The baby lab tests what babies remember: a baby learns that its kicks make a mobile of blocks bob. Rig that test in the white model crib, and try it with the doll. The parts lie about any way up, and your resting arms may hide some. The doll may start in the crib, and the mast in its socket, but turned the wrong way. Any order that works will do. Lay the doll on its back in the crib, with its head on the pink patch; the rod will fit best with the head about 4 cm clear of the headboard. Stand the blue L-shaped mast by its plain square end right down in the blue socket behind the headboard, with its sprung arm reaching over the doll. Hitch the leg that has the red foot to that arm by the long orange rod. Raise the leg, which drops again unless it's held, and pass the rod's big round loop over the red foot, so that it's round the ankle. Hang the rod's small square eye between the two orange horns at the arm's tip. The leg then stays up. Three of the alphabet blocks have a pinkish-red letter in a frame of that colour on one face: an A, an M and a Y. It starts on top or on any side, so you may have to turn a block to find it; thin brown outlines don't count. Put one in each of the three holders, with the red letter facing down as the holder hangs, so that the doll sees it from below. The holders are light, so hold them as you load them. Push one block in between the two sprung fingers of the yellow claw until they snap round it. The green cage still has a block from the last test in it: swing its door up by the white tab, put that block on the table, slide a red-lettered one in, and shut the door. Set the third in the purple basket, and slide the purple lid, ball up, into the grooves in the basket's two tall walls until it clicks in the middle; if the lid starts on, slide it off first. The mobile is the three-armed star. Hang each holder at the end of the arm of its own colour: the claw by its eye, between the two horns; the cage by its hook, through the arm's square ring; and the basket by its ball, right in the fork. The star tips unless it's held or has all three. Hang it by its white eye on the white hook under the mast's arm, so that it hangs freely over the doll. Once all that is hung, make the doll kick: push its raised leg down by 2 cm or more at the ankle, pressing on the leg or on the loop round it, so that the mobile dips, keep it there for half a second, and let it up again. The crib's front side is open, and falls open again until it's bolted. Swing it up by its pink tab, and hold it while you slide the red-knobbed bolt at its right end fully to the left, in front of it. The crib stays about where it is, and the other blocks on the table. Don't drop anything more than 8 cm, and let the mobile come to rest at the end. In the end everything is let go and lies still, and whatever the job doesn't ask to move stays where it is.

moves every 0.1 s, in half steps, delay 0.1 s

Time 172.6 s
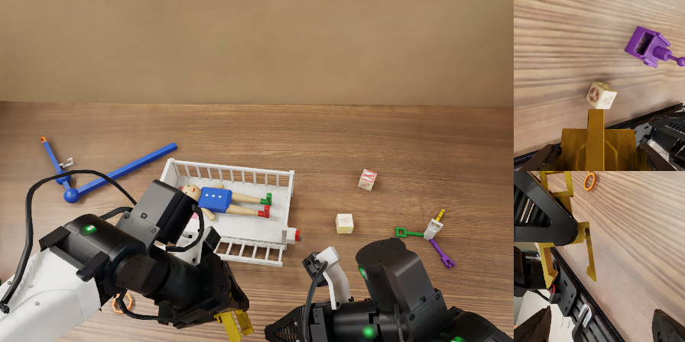C553 R504640286419557511558575532057 L486641293559581496580443515039

R548510515486506489500
R548512515486506489500
R559518511478508485500
R552516512482506487500
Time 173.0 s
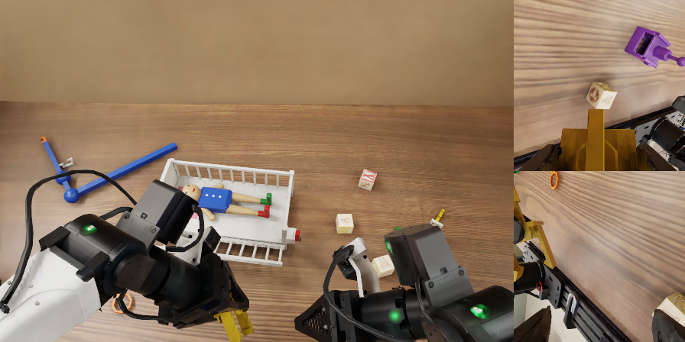C553 R515643288426567507567573514057 L486641293559581496580443515039

R555516515485504486500
R565518514481506484500
R556520512485506486500
R563522513486504482500
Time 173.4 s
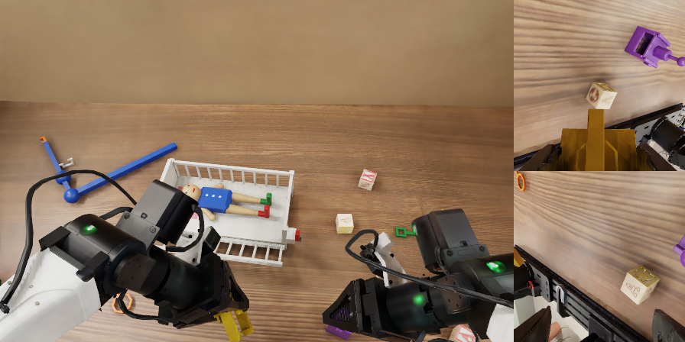C553 R526645289431572502572569498057 L486641293559581496580443515039

R573526509479506479500
R564524511483506481500
R569528509482504478500
R578528504475506474500
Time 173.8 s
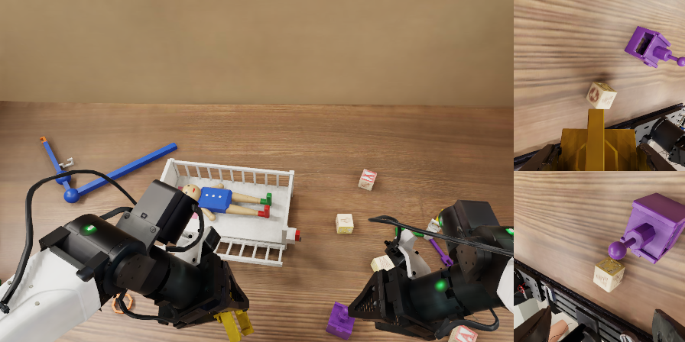C553 R536647291437577497577562485057 L486641293559581496580443515039

R564526505479506479500
R569528505478506476500
R579528503472508475500
R568526502476506477500
